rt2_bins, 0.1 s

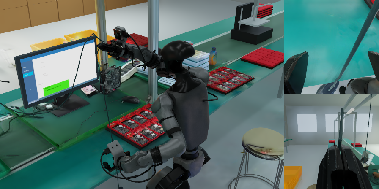R 159 317 546, 0 94 35, 100 -1 1, 3. L 90 336 57, 86 -21 -46, -15 -98 15, 80. Camera -796 1013 958, 64 -61 -47, -69 -72 0

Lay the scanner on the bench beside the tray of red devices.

0 128 128 128 128 128 128 255 128 128 128 128 128 128 130
